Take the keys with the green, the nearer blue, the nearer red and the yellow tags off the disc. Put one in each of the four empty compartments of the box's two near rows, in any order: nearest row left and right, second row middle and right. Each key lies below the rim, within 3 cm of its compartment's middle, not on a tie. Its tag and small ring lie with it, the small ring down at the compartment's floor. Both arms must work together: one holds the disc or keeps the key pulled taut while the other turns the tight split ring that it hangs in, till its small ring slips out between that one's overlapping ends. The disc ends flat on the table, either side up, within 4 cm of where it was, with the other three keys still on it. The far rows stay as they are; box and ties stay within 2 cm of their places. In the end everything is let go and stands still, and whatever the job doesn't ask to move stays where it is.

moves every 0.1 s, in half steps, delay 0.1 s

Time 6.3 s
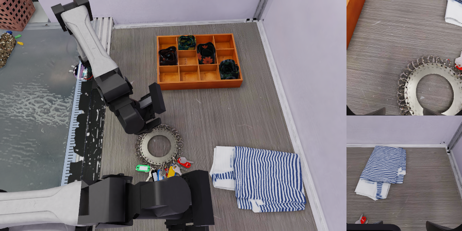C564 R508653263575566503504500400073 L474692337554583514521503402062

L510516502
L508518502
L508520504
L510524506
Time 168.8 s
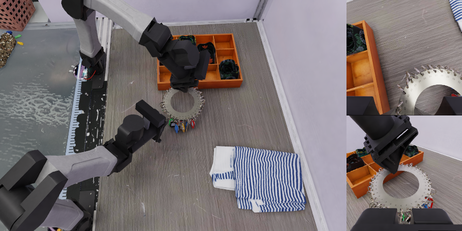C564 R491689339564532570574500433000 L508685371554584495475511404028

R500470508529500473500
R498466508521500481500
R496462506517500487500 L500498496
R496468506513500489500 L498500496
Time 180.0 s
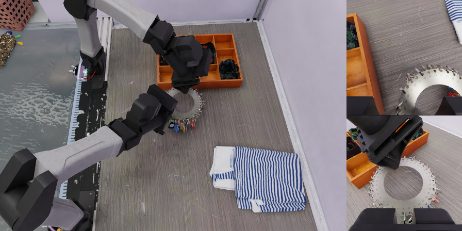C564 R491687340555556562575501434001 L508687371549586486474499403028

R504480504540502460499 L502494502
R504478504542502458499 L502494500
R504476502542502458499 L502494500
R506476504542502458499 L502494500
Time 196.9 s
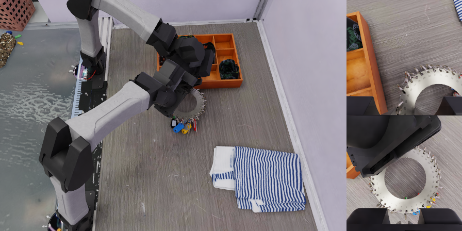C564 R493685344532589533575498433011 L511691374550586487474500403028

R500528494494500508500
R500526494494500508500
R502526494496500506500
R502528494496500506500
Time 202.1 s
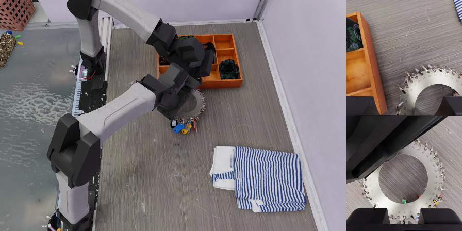C564 R494691344529591530574499433006 L511691374550586487475500403028

hold
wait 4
R496494496508500490499
R494488494519500483499
R494482492527500475499
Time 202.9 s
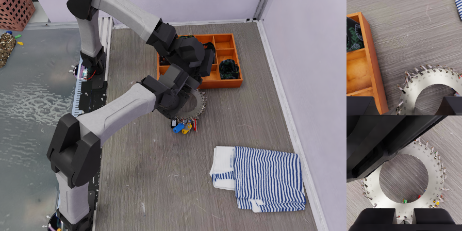C564 R494692345530590532574499433001 L511691374550586488475501403027

R494470494531500471499
R500466498531502469499
R504466504534502468499 L502500504
R506466506536502466499 L502500504
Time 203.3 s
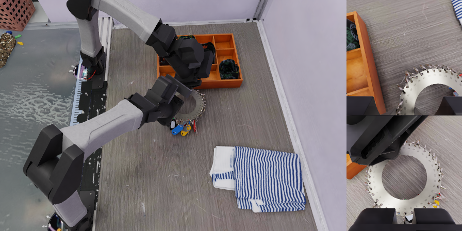C564 R492693343540580544574500433001 L510691373550586486473500404027

R504466506536500466499 L502500504
R504464506538500464499 L502500506
R506462508538502464499 L502500506
R506462508538502464499 L502500506
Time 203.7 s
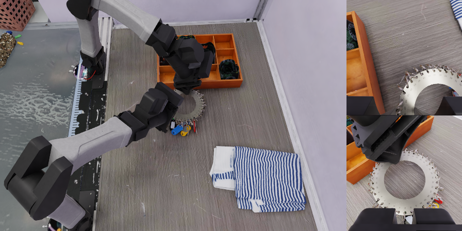C564 R492693342550566557575501434001 L510691372549586485473499404027

R508460508538502464499 L504500506
R510458508538504464499 L502500506
R510456508538504462499 L502500506
R510454508540504462499 L502500506
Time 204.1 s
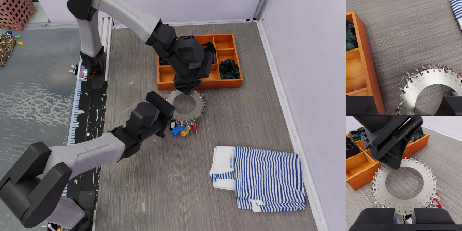C564 R492693342558548566575501434001 L510691372549586485473499404027

R510452508540504462499 L502500506
R510450510542502462499 L504500506
R511450515542502460499 L504500508
R509448514544502460499 L504500508
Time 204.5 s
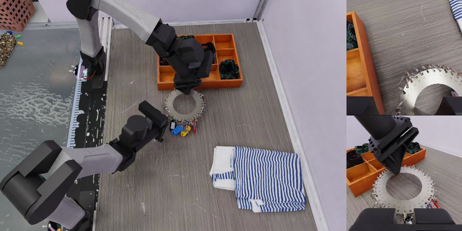C564 R492693341564530571575500433001 L510691372549586485473498404027

R509444512546502458499 L502500506
R508442510538504468499 L502502504
R506440508527504475499
R504440508521504483499
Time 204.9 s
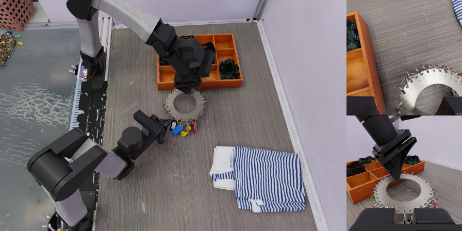C564 R493694342566513574575500434001 L510691373550586486474499403027

R504440508517502485499
R504444508517502487499 L498504502
R502446510517502487499 L498508502
R502448510517502487499 L496508502
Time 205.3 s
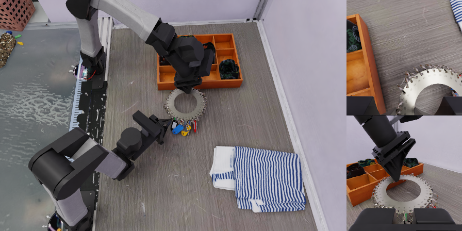C564 R493693342567510574574500433001 L511690373551585485474499403027

R502448510515502487499 L496508502
R502450508515500489499 L496508502
R502450508515500489499 L496508502
R502450508515500489499 L496508502
R502450508515502489499 L496508502
R502450508515502489499 L496508502
R502450508515502489499 L496508502
R502450508515502489499 L496508502
R502450508515502489499 L496508502
R502450508515500489499 L496506500
R502450508515500489499 L496506502
R502450508515500489499 L496506502
R502450508515502489499 L496506500
R502450508515502489499 L496506502
R502452508515502489499 L496506500
R502452508515500489499 L496506502
R502452508515500489499 L496506500
R502452508515500489499 L496506500
R504448506515500489499 L498510498498502508490
R506444502515502489499 L500514496491502512490
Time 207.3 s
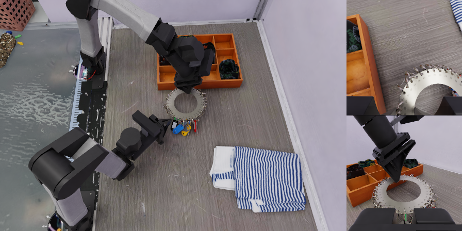C564 R493693342567509574574499433001 L511690373551585485474499403027

R508442500515502489499 L500518494487502515490
R508446496512502491499 L500524490485500519490
R508448496512500491499 L498528490487500521490
R506448496512500491499 L497530488487500521490
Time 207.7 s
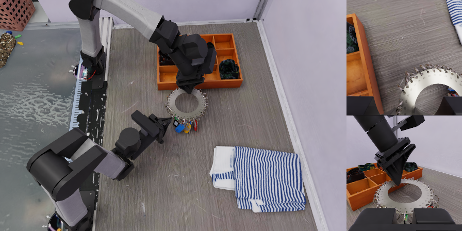C564 R494690342568506573574499432001 L512690372547586480473492404027

R506448496512498491499 L497530488485498521490
R506446496512498491499 L493530488485498521490
R506446496512496491499 L493530488485498523490
R506446496512496491499 L493530488485498523490
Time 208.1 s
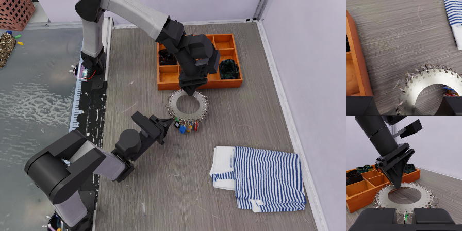C564 R495689340568505573573500432001 L513691370542587473474483405027

R506446496510498490499 L493532488485498523490
R504446498510498490499 L491532488485498523490
R504446498510496490499 L489532487485498523490
R506446498512496491499 L489532485485498523490
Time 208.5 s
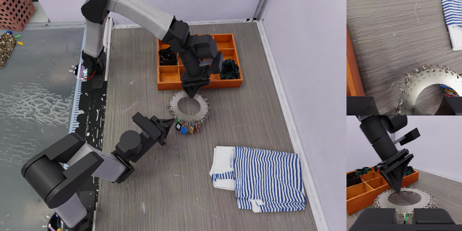C564 R496687339569504573573500431001 L514692369536587467475475407027

R506446498512496491499 L489532485485500523490
R504444498512496491499 L489532485485500525490
R504442498512496491499 L487532485485500525490
R504442496512496491499 L485532483485498525490
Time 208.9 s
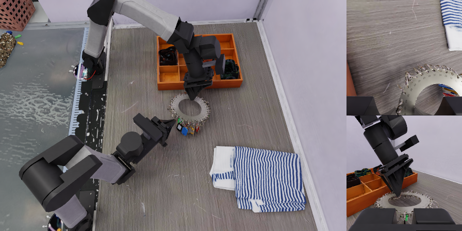C564 R497686338568503573573500432001 L514694367531586460477466409027

R502446500512496491499 L484528489491498522490
R500450502512496491499 L484526493495498518490
R500452506510498490499 L484524497497498514490
R500452506510498490499 L486522497499498512490
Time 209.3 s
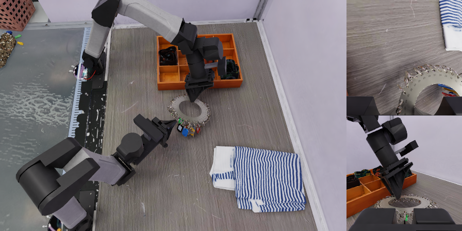C564 R498684337568502573573500432001 L514695365526585455479459411027

R500452506512498491499 L486522497499498512490
R500454506510498490499 L486522497499498512490
R500454506510498492499 L486524497499498512490
R500454506510498490499 L486522497499498512490
R500454506510498490499 L486522497499498512490
R500454506512498491499 L486524497499498512490
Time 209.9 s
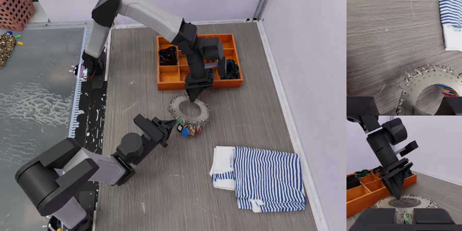C564 R498684337568502573573500432001 L514695365526585455480459411027

R500454506512498491499 L486522497499498512490
R500454506512498491499 L486524497499498512490
R500454506512498491499 L486524497499498512490
R500454506512498491499 L486524497499498512490
R500456506510498490499 L486524497499498512490
R502458506510498492499 L486524499501498512490
R502464506508498492499 L488524501502500510490
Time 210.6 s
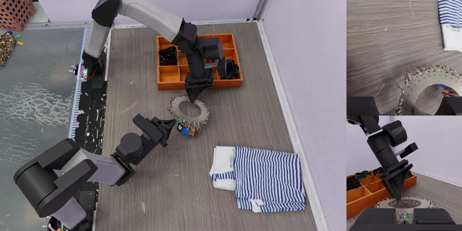C564 R498683337568501573573500432001 L514694365525585453480457412027

R502470506508498494499 L490522502504500508490
R502470506508498494499 L492518504504500506490
R502470506508498494499 L492516504506500506490
R502470506508498494499 L492518504506500506490
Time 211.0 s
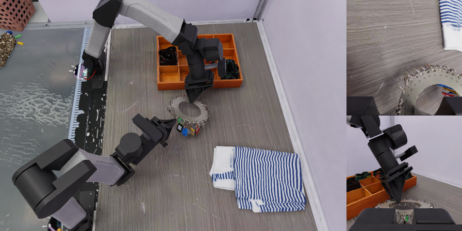C564 R498682337568501573573500432001 L513695364524585452482456412027

R502470506508498494499 L492518504506502504490
R502472506508498494499 L494516504506502504490
R502474506508498494499 L494518504506502504490
R502476506506498494499 L494518504506500504490
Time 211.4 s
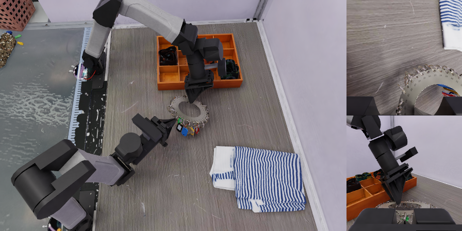C564 R497682337568500573573500432001 L513695364523585452482455412027

R502478506506498494499 L494518504506500504490
R502478506506498494499 L494518504506500504490
R506478502506504494499 L496514506508502502490
R508478498506510494499 L496512506510500500490
R512478497506516494499 L498510506512500499490
R518478491506522494499 L498508508512500497490
R516480493506520494499 L499504512514500495490
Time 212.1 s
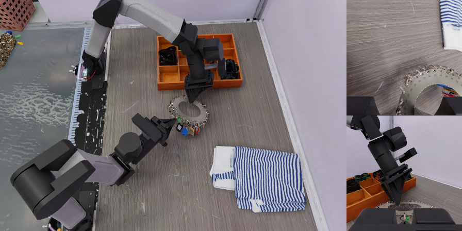C564 R498681337569500573573500431001 L513695364523585452482455412027

R516480493506516494499 L501502514516500493490
R512480497504500494499 L501500516518500491490
R508480500506486494499 L503496516521500489490
R502480506506474494499 L503492516521500489490
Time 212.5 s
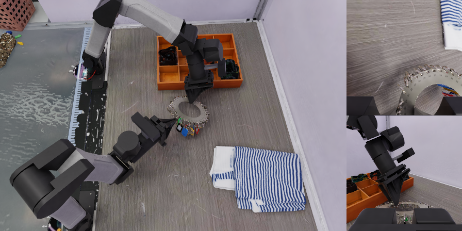C564 R498681337571500571571500429001 L513695364523585453482457412027

R498478510506466494499 L503490518521500487490
R498480510506474494499 L503490518521500487490
R497480512506484494499 L505488520521500487490
R502480510506502494499 L505488520521500487490
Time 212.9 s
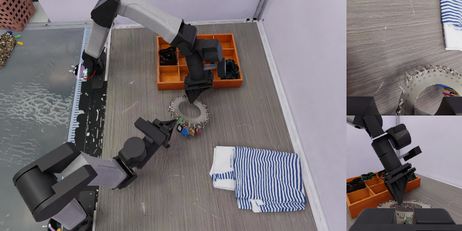C564 R498681336562500578578501438001 L513694364525586457481461410027

R506480506506518494499 L505488520519500487490
R514478501504530494499 L505486522521500487490
R516478497504538494499 L505486520521500487490
R514480495504528494499 L503486518519500487490
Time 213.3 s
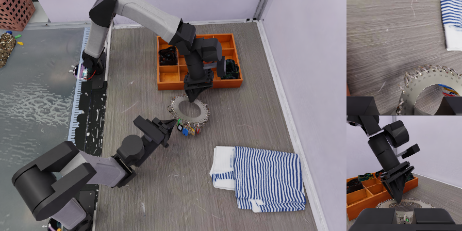C564 R498681336567500574574501433001 L514693365528587460480464409027

R514480495504514494499 L505484516519500485490
R512480497504500494499 L503484516519502485490
R508482498504488494499 L503486516519502487490
R506482502504488494499 L503490516517502489490
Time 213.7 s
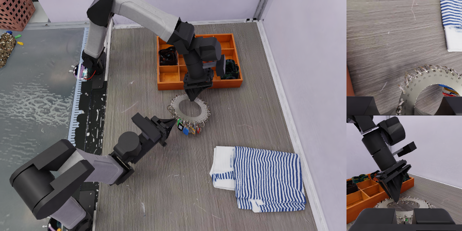C564 R498681337571499571571501429001 L514692365530588463480468407027

R504482502504492494499 L501492516514502491490
R504482504504498494499 L501494516514502491490
R504482504504500494499 L501494516512502491490
R506482502504500494499 L501494516512502493490
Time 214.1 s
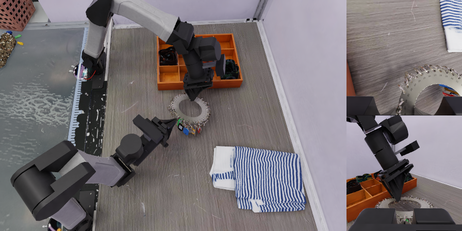C564 R498681336567499574574501433001 L514691365532588464479470407027

R506482502504500494499 L501494516512502493490
R506482502504500494499 L501494516512502493490
R506482502504500494499 L501494516512502493490
R506482502504500494499 L499494516512502493490
R506484502504500494499 L499494516512502493490
R506484502504502494499 L499496516510500492490
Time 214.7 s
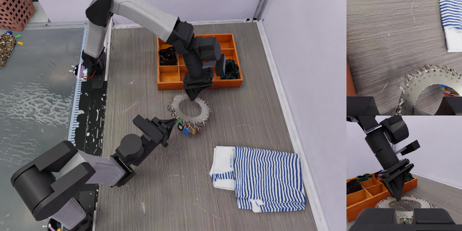C564 R498681337567499574574501433001 L514691365532588465478471407027

R506486502 L499500514510500494490
R506488502 L499502514510500496490
R506490502 L499504514510500496490
R506490502 L499504514510500496490
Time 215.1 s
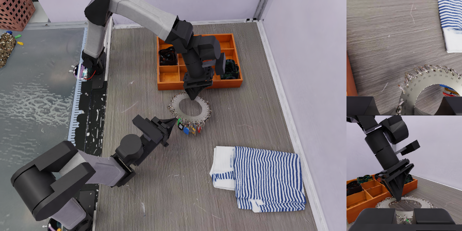C564 R498680337567498574574501433001 L514690365534588465478471407027

R506490502 L499506514510500496490
R506490502 L499504514510500496490
R506490502 L499504514510500496490
R506490502 L499504514510500496490
R506490502 L499504514510500496490
R504490502 L499504514510500496490
R504490502 L499506514510500496490
R504492500 L497506512508500498490
R504492500 L498508510
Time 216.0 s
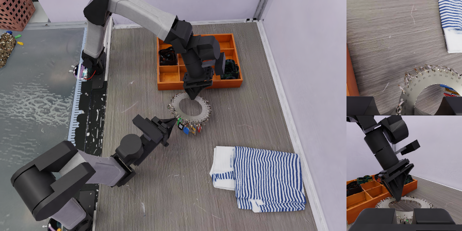C564 R498680337567498574574501433001 L514690365535588467478474406027

R504492500 L496510506
R504494500 L496510506
R504494500 L496510506
R502512498496500504499 L498496500502502496490
R498532496490500510499 L500482494502504492490
R494550494485500513499 L503470488503504488490
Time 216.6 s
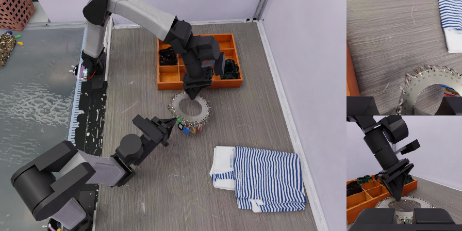C564 R498680337567498574574501433001 L514690365535588468477475406027

R492568490481500519499 L505460482501504486490
R489578487479502521499 L505454478497504484490
R487588485475502525499 L503450470495504484490
R489586485475502523499 L498450466493506486490
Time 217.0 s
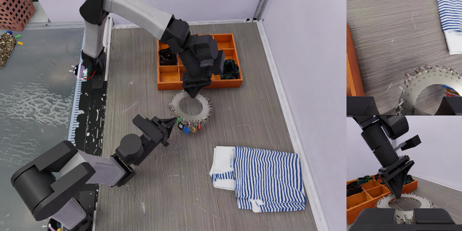C564 R498680337567498574574501433001 L515687366541587473476482405027

R491586486475502523499 L494450460491508488490
R491582488477500523499 L490460457486508491490
R491580488477500523499 L486466455482510497490
R492568492481500519499 L484476457482510501490
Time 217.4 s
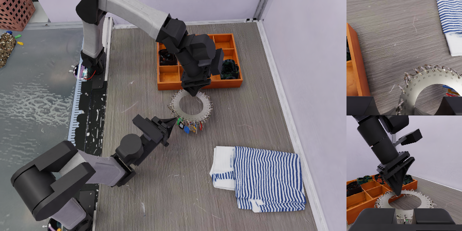C564 R498680337567498574574501433001 L515684366546586479475490404027

R494556494483502515499 L482482461482510503490
R498544496487502511499 L480488465484510505490
R500530498492502508499 L479494469486510507490
R502518498494502506499 L477498473490510508490
R504508500498502502499 L475504477492510510490
R504506500 L475504475492510510490
R506498500500502500499 L473508477491510512490
R506492500502502498499 L473510481493510512490
R506488502502502496499 L471512481493510512490
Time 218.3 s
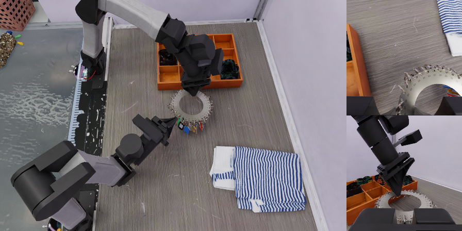C564 R498679337567497574574500433001 L515684366546586480475491404027

R504492502 L471512481493508512490
R504488502502500496499 L471514483493508514490
R504492498502502498499 L475512487495506512490
R502494498 L476512489495506512490
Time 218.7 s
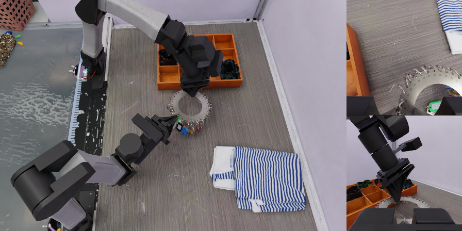C564 R499677338567494574574500433001 L514685366545587479474491404027

R500494500 L476512491495506512490
R502492500 L478512493497506512490
R502492498 L478512493497504512490
R502492498 L480512495498504510490
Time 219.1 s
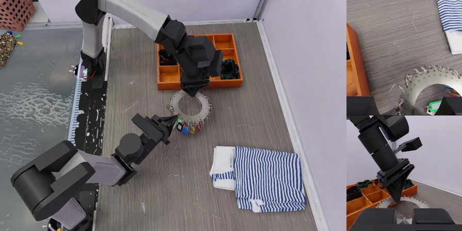C564 R499677338567494574574500433001 L514685366545587479474491404027

R502492498 L480512495498504510490
R502492498 L480514495497504512490
R502492498 L480512495498504510490
R502492500 L480512495498504510490
R502492500 L480514495497504512490
R502492498 L480514495497504512490
R502492498 L480512495498504510490
R502492500 L480512493498504510490
R502492500 L480512493498504510490
R502492498 L480514495497504512490
R502492498 L480512495498504510490
R502492498 L480512495498504510490
R502492500 L480512495498504510490
R502492498 L480514495497504512490
R502492498 L480514495497504512490
R502492498 L480512495498504510490
R502492500 L480512495498504510490
R502492498 L480512495498504510490
R502492498 L480514495498504510490
R502492498 L480514495498504510490
R502492498 L480512495498504510490
R502492498 L482512495498504510490
R502492498 L482512495498504510490
R502492498 L482512495498504510490
R504492498 L482512495498504510490
R494522490494500506514 L490498490494504506490
R485552483485500515511 L499484484488502501490
R481562481483500517509 L503480482488502499490
R469616471468500533495 L517464471480498491490
R473646473462500538500 L524462467479498487490
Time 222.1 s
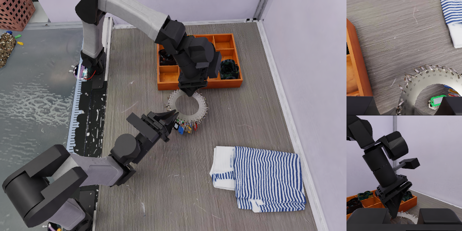C564 R499668337566484574574500433010 L512686367542589481472492404027

R473654475460500540500 L526462467479498487490
R479646479462500538500 L526462467479498487490
R467666468456500544500 L532448461475498483490
R468666466456500544500 L532450459475498483490
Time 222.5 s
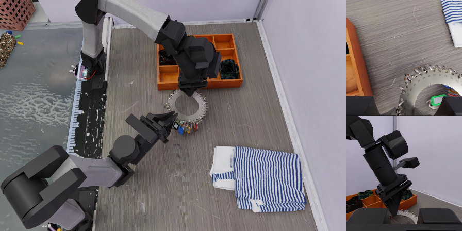C564 R498669337566485574574500433010 L512686367541589481472492404027

R469662469458500544500 L532450459475498483490
R473648475460500540500 L532450459475498483490
R473644469460500540500 L548446460475506481490
R473642469460500540500 L546446462477506481490
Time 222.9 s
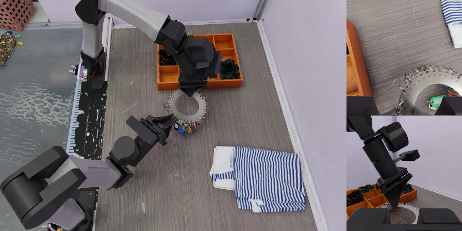C564 R497672335566489574574500433010 L512686367542589480472492404027

R473640469462500538500 L544448464479506483490
R475640471462500538500 L537458470481504485490
R475642471462500538500 L531464473483502487490
R475642473462500538500 L529468475484502489490
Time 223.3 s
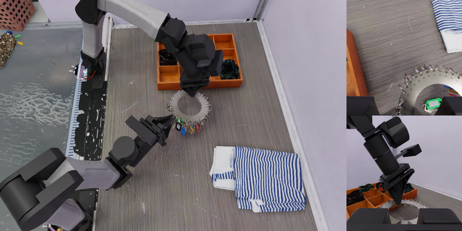C564 R496672335566490574574500433010 L514683365544587477470489405027

R475640473462500538500 L529470475484502489490
R474644465460502540500 L545466476485510485490
R474644465460502540500 L545466476485510485490
R474642465462500540500 L545466476487508485490
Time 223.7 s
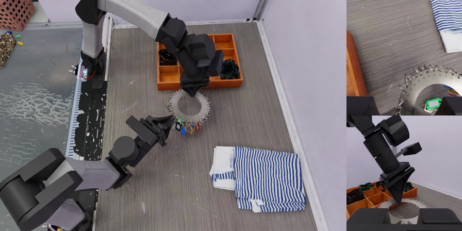C564 R496673335567492574574500433010 L515683365544586476469489406027

R476642467462500538500 L535470478487506487490
R475642469462500538500 L531472475486504489490
R475640471462500538500 L529474475486504491490
R475640471462500538500 L529474475484502491490
